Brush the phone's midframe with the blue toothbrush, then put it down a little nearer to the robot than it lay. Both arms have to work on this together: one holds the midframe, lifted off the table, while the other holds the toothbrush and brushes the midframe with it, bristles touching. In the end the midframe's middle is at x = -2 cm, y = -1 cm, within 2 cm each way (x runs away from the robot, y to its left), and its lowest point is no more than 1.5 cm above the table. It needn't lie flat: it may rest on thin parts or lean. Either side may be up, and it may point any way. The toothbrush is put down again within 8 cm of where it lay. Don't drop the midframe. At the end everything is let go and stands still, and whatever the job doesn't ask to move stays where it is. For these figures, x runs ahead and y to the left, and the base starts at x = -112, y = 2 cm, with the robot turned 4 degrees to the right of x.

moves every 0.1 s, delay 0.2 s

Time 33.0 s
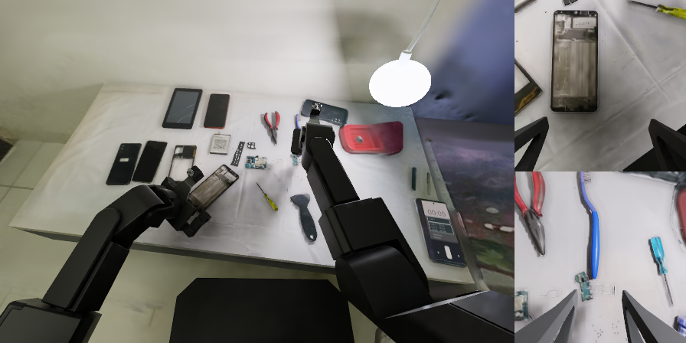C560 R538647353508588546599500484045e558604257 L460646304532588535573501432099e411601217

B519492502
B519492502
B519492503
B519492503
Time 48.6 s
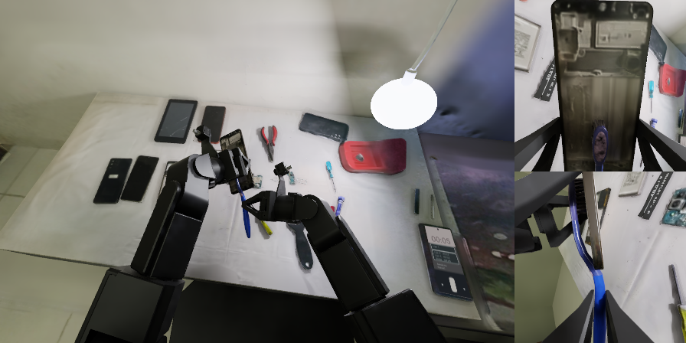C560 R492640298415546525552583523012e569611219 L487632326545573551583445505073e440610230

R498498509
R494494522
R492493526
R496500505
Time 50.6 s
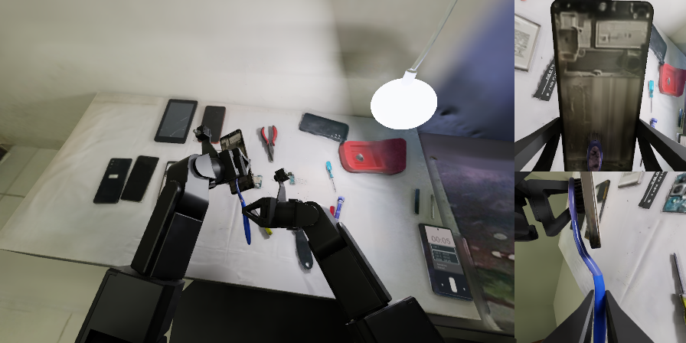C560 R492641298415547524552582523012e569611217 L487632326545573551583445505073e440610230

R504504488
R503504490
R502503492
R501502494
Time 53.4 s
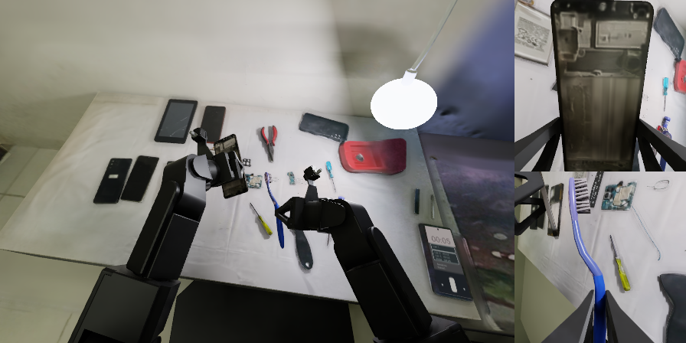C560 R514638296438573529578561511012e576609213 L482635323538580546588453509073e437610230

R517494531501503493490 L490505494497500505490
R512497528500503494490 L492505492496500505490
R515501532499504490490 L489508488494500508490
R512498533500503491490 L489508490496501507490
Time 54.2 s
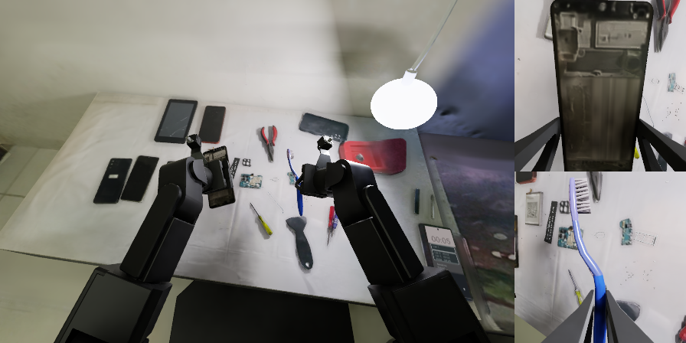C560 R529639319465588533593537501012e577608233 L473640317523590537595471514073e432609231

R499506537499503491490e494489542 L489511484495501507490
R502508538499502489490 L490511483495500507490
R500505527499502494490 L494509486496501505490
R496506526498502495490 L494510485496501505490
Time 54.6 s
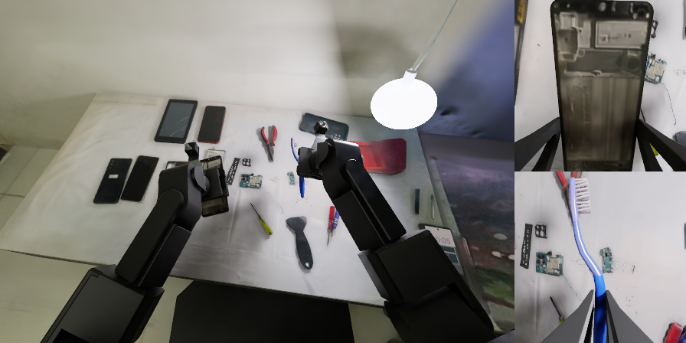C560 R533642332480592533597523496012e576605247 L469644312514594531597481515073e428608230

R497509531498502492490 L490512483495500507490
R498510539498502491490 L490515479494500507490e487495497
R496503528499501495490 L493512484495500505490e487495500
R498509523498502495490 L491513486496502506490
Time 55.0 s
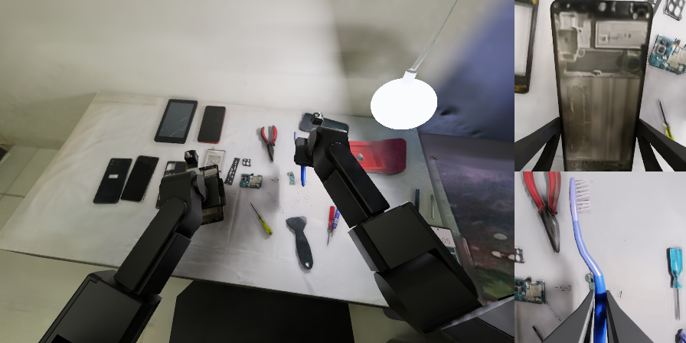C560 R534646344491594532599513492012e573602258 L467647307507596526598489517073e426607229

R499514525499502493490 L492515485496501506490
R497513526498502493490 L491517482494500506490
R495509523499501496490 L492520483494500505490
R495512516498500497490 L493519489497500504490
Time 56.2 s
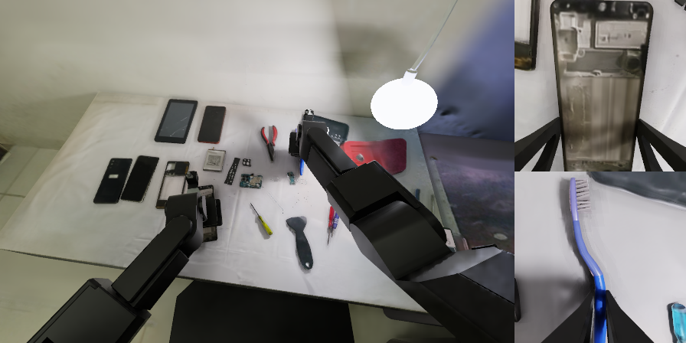C560 R538660356506596529599498488012e564594274 L462658299497598520599500515073e421606228

R490498505 L500508498e498498505
R491497504 L501507497e498498506
R491498505 L500505499
R491498504e499494507 L496504501
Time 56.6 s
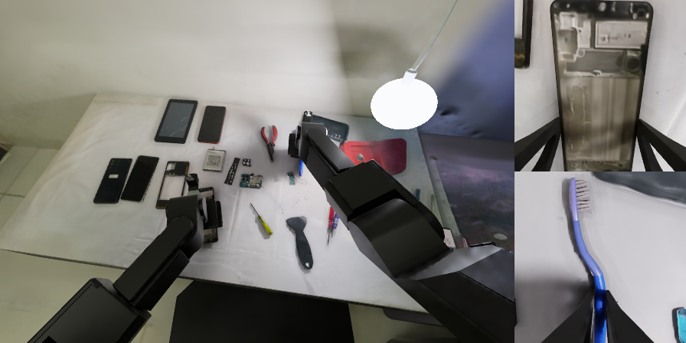C560 R538662356506595529599498488012e563593275 L463660298498598519599499515073e421605228

R492498502e500495506 L496503501
R495497502 L497502501
R497497502 L497502501
R497497502 L497502501
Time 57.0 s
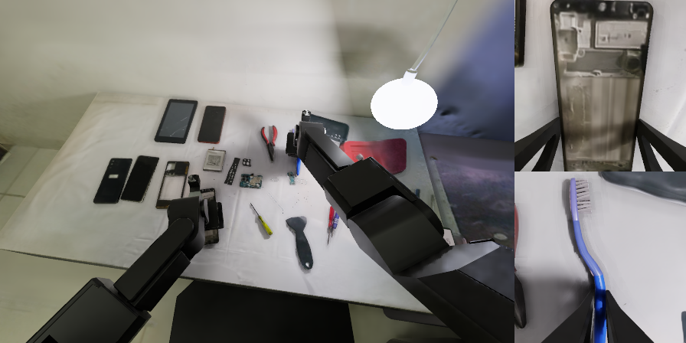C560 R536662357503595529599500488012e563592276 L463661298498598519599499515073e421605228

R497497502 L498501501
R498497502
R498497502
R498497502
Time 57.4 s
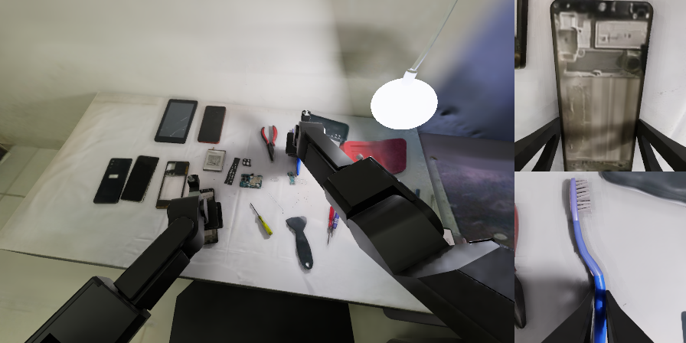C560 R536662357504595529599500488012e563592276 L462661299497598519599500515073e421605229

R498497502
R499497502
R499498501
hold
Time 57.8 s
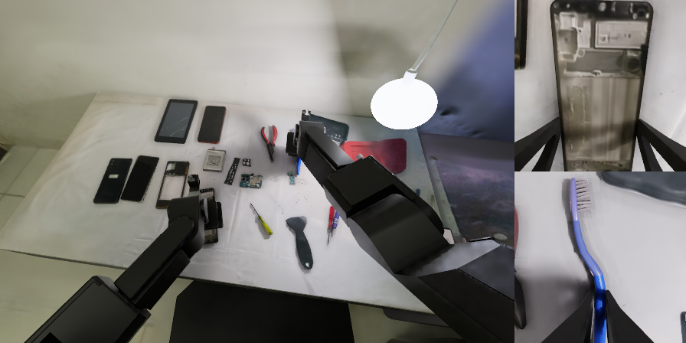C560 R536661357504595529599500488012e563592276 L462662299497598518599500515073e421605229

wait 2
R499499500500500500523 L500499500500500500522
R499499500500500500523 L500499500500500500522
R499498500500500501518 L500499500500500500515
hold
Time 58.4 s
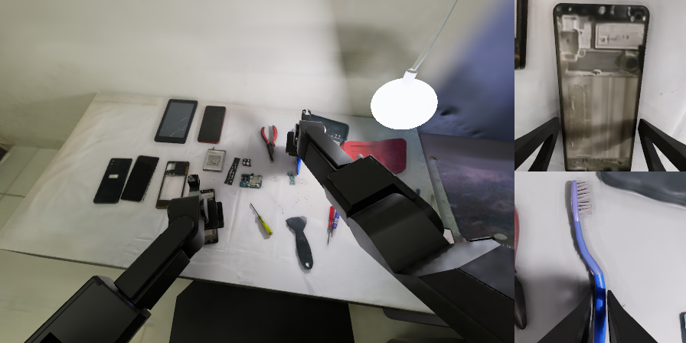C560 R536661358504596529599500488030e563592276 L462661299497598519599500515091e421605229

hold
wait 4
R501497499 L500497500
R500494499 L500494500
R499482501 L500481501
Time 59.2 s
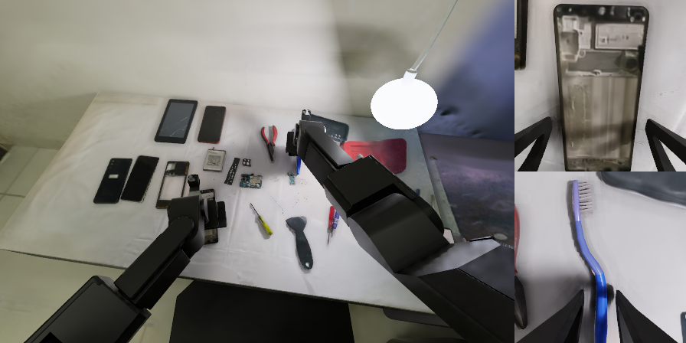C560 R535661357503596529599500488032e563592276 L462661299497598518599500515092e421605229

R501473501 L500470502
R503470499505499498500 L497463507506501500500
R502473495507499498500 L495465508508501500500
R499477485509499499500 L485468506511500501500e477488498
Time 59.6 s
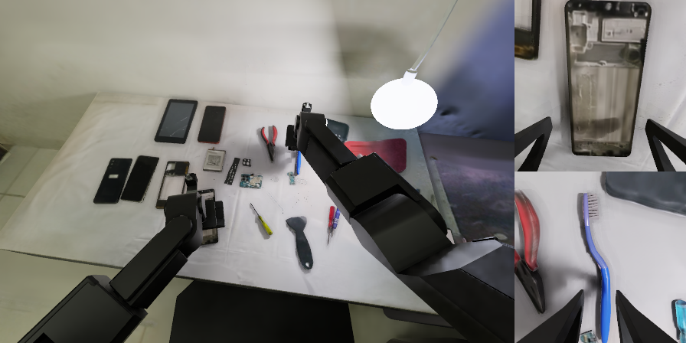C560 R535651359503595530599501487032e565593274 L461655298496598517599501516092e417604230

R498476482513499498500 L478469505514500502500e472486491
R497474478517498498500 L470469502517502503500
R495474475519498499500 L469470500519501502500
R496483482511498500500 L481483494509500500500
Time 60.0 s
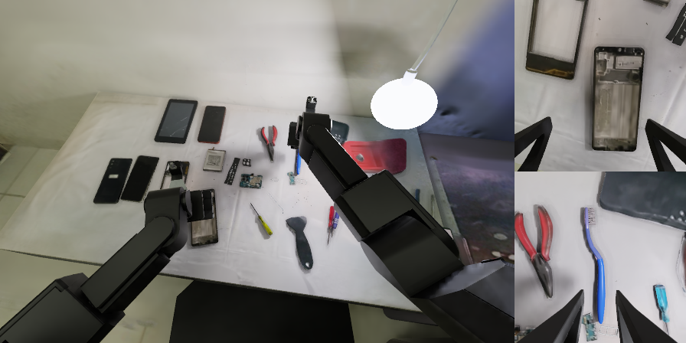C560 R535642353507589546599500486032e569598266 L452643303492593537599502516092e410600228

R497493491503498500500 L494491495
R501496501 L503494500
R503497502 L504494500
R503497502 L503494500
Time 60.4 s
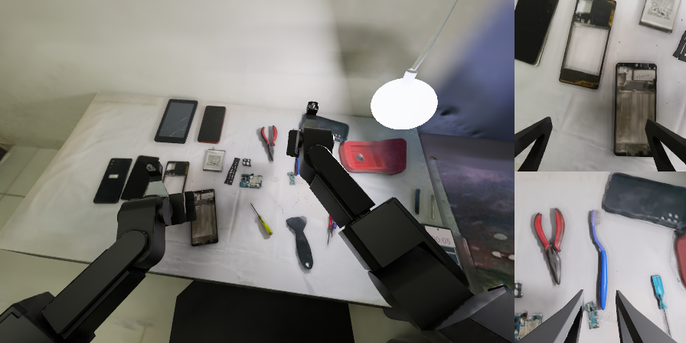C560 R534639348505584554599501488032e571602258 L446640301491590543599502516092e404597222

R503497502 L503494500
R502497502 L503496500
R501497501 L502498500
R500498501 L502499500
hold
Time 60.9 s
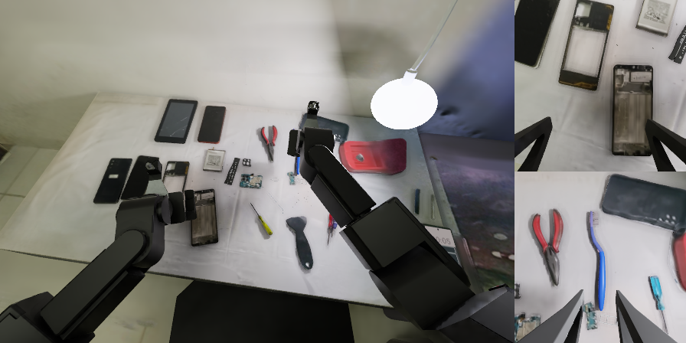C560 R534639348506584554599501488032e571601259 L446639301492589544599501516092e404597222

hold
hold
hold
hold
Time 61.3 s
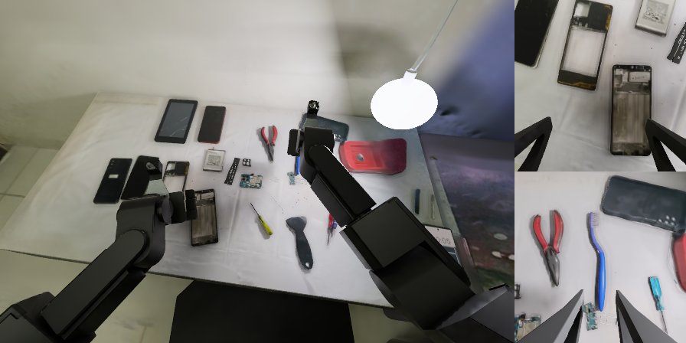C560 R534639348506584554599501488032e572601259 L447639301492589544599501516092e404597222

hold
hold
hold
hold
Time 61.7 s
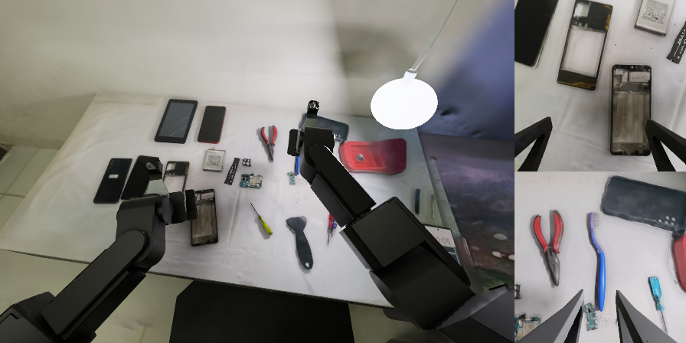C560 R534639348506584554599501488032e572601259 L447639301492589544599501516092e405597222

hold
hold
hold
hold
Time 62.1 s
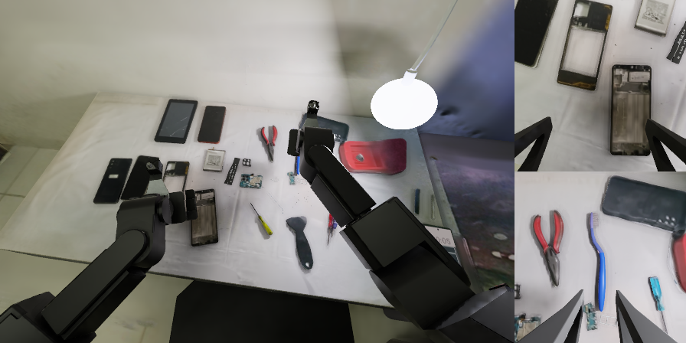C560 R534639348506584554599501488032e572601259 L447639301492589544599501516092e405597222

hold
hold
hold
hold
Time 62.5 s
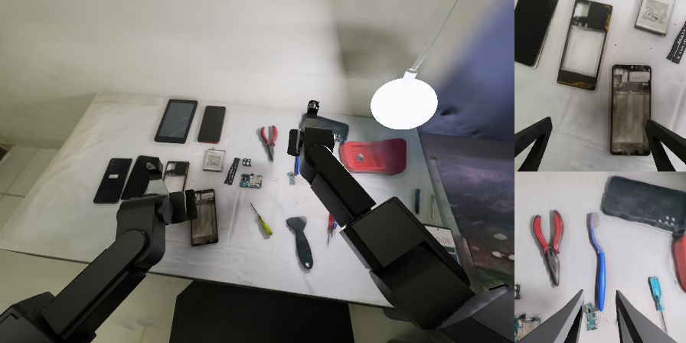C560 R534639348506584554599501488032e572601259 L447639301492589544599501516092e405597222

done
